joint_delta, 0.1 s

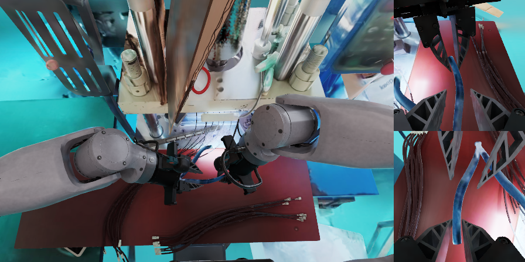R joints -154 36 143 -128 51 31 44, 257 -57 81, -12 39 -91, 96 30 0, 11. L joints 6 -22 11 -133 -57 29 -28, 250 2 93, -1 -72 -70, -100 2 -1, 30. Camera 96 10 692, 43 -1 -90, -3 -100 0

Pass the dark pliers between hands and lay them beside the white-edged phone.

R500500500500500500500489 L519474510510506492524499
